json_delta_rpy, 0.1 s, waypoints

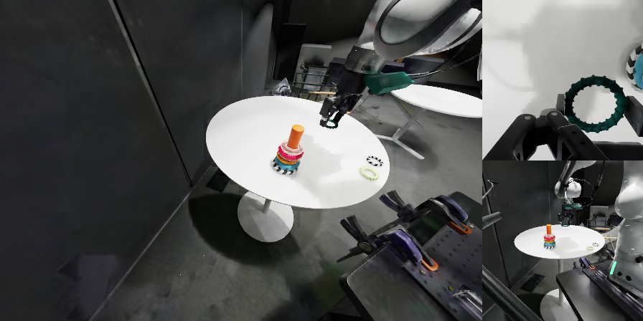R 553 37 178, 3 2 -100, 2 100 2, 63. Camera 276 527 455, 62 -30 -72, -43 -90 2

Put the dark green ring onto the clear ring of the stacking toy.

{"arm": {"position": {"x": -4.9, "y": 68.3, "z": 45.9}, "rotation": {"roll": -0.8, "pitch": 1.2, "yaw": -0.8}, "grip": 0.26}}
